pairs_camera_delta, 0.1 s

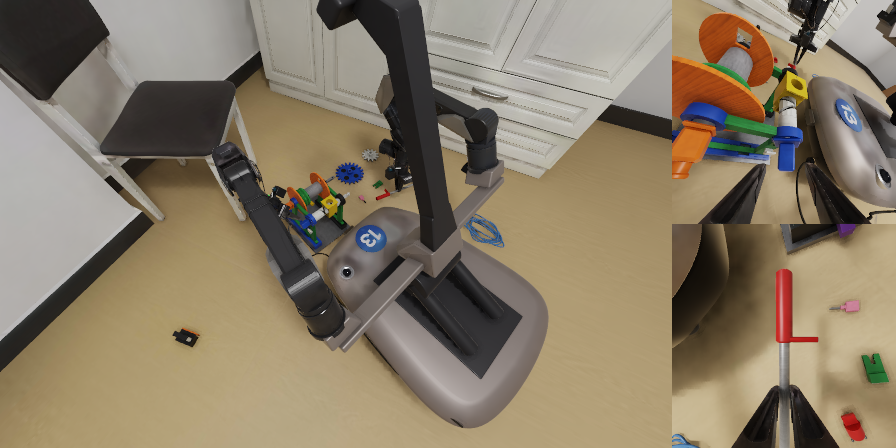R 267 -152 1209, 5 70 71, -46 -62 64, 10. L -146 -25 1002, 68 34 64, 60 24 -77, 39. Camera 1061, 0 -53 -85

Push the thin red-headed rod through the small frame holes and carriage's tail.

R: position x=-36 y=-8 z=-23 rotation rx=-0.4 ry=-1.1 rz=+0.1 grip=-10 | L: position x=-2 y=-5 z=-5 rotation rx=-2.6 ry=-2.9 rz=-4.8
